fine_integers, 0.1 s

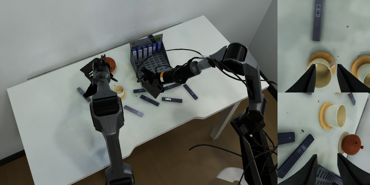R 388 19 77, 56 51 -65, 48 44 76, 31. L 425 230 92, 21 13 -97, 37 -93 -4, 30. Camera -250 365 1123, 48 -25 -84, -46 -89 0
38809,1863,7705,10419,23612,10907,3144,42485,23018,9165,-29833,-5594,-3530,3047

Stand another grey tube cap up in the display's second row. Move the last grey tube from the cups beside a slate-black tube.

37152,2717,6853,7818,24789,9752,3228,44197,24256,8896,-30074,-5161,-3440,3088
